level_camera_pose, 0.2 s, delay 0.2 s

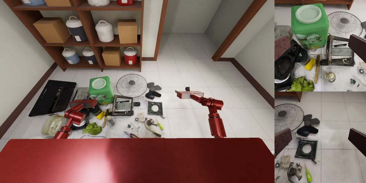R 402 685 495, 0 67 74, 100 -2 1, 94. L -410 720 444, -1 64 77, 100 0 2, 94. Base. Camera 1283, 0 81 58, 100 0 0
R600671374500567574600498501094 L398680361499564577600500502094 B500500500

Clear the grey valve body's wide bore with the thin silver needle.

L398680361499564577600500502093 B512501500
